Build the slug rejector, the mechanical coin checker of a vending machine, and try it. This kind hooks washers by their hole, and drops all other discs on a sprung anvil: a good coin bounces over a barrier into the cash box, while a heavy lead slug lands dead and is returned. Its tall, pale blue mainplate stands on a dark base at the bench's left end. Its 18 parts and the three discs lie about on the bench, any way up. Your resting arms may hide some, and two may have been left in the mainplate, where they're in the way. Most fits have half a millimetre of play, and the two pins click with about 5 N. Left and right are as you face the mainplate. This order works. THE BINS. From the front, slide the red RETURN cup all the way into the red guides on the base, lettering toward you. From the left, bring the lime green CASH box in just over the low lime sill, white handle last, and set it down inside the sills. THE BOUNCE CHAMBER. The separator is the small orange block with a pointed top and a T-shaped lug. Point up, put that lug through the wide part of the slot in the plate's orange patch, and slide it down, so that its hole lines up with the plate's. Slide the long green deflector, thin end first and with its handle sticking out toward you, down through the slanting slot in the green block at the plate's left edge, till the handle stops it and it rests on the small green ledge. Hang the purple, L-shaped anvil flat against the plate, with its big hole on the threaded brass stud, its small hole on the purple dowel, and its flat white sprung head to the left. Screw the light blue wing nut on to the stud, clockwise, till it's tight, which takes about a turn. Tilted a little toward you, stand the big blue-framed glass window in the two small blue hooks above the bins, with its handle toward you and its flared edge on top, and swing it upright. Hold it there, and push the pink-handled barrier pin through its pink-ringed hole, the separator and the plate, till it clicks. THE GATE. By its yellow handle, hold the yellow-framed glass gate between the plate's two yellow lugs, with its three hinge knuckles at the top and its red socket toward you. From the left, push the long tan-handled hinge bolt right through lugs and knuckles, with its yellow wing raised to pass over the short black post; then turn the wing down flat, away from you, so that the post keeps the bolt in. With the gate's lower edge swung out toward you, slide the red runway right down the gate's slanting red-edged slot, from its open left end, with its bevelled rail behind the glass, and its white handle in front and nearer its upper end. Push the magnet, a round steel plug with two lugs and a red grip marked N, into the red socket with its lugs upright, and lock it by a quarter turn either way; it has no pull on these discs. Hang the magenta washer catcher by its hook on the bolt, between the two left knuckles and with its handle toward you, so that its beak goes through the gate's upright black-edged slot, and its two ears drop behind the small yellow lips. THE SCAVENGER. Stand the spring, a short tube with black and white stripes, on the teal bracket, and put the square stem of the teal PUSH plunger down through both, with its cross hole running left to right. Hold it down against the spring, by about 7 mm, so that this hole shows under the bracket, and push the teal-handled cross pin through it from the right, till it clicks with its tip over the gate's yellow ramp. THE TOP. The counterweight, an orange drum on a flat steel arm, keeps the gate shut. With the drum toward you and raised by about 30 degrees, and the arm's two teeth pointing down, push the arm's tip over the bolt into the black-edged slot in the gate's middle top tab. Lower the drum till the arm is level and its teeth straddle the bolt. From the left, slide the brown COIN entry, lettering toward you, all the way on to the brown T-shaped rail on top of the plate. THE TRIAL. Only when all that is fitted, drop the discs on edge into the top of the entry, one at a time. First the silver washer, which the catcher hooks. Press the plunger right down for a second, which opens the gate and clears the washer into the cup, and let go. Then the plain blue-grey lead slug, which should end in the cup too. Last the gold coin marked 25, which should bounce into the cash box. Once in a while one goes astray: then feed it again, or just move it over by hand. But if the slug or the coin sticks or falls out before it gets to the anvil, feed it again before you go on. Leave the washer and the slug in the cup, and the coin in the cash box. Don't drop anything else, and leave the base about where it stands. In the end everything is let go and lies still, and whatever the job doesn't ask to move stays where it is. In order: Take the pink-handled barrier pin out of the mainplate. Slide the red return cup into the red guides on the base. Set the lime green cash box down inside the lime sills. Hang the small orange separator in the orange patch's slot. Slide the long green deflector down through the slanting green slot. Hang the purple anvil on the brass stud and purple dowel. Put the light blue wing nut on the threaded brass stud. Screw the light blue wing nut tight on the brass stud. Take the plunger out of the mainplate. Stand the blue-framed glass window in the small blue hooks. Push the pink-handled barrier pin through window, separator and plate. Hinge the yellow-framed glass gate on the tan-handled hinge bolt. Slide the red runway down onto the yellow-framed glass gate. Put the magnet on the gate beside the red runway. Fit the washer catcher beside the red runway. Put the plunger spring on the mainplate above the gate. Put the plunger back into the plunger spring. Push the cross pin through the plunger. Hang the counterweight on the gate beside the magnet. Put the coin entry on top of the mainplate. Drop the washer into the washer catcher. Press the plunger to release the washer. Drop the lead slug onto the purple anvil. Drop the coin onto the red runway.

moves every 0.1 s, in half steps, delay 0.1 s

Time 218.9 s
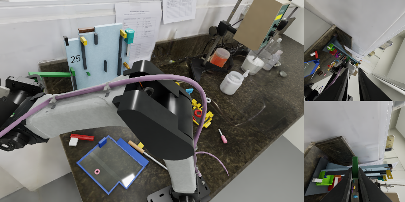C548 R439593337485519597527406522010 L395580303532535588463419546017

R505488498
R504498497
R501504498
R501504498
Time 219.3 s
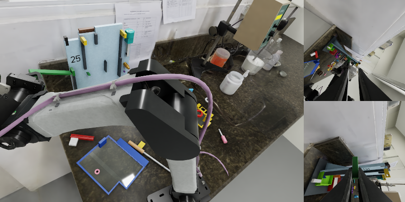C548 R440592337484518597529407522010 L395580303532535588463419546017

hold
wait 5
R500504496
R501504494
R501504494
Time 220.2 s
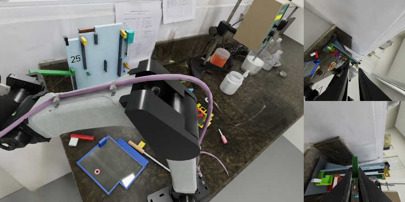C548 R440591337485518597529407522010 L395580303532535588464419546017

R504506497
R504506502
R503504504
R502502505
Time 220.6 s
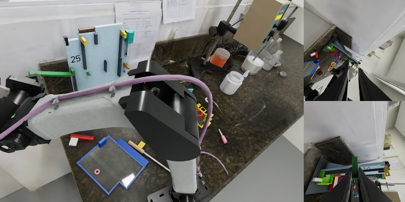C548 R440592336485518597529407522010 L395580303532535588464419546017

R502500505
R502500505
R501500507
R501500507
R504502506
R503502504
R504500502
R503498504
R506498507
